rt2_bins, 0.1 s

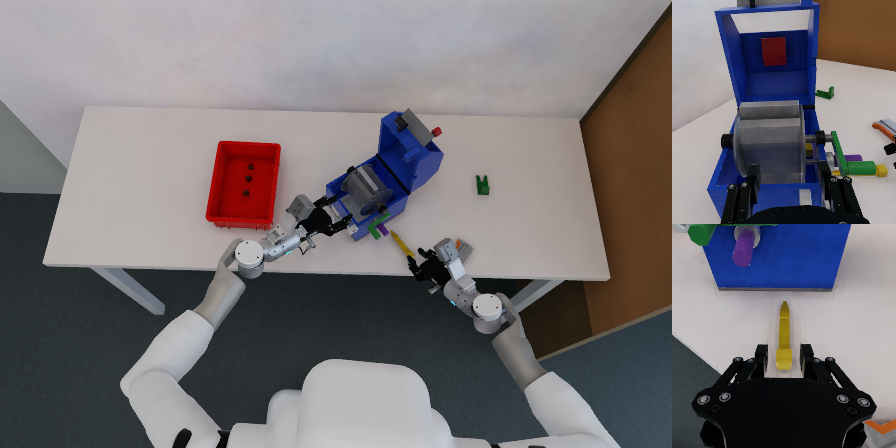R 484 -155 44, 69 53 -50, 61 -79 1, 29. L 558 46 152, 62 -76 -20, -77 -63 0, 54. Camera 30 42 1267, 40 1 -92, 5 -100 1

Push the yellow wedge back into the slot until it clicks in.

0 130 129 123 128 128 127 149 128 128 128 128 128 128 59
